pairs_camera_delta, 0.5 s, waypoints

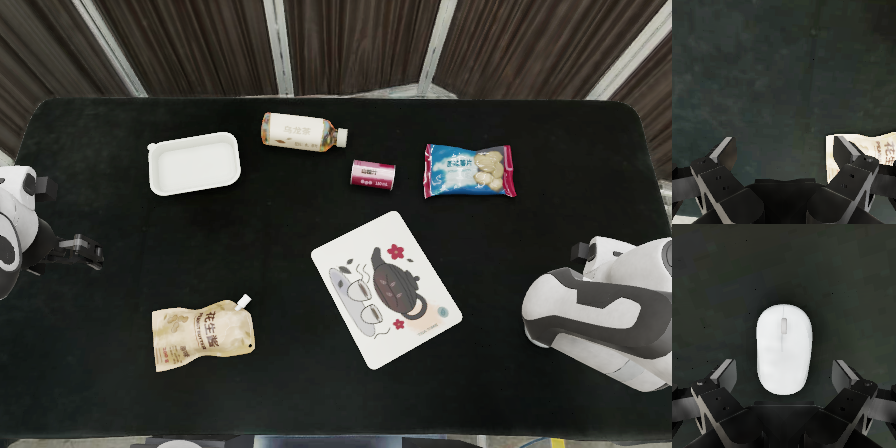R 400 166 806, 0 37 93, 96 26 -10, 85. L -436 68 729, -1 37 93, 99 -9 4, 85. Camera 872, 1 -37 -93

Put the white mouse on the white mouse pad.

R: position x=-1 y=+13 z=+42 rotation rx=+0.0 ry=+0.3 rz=+0.8 | L: position x=+0 y=+0 z=+0 grip=+1
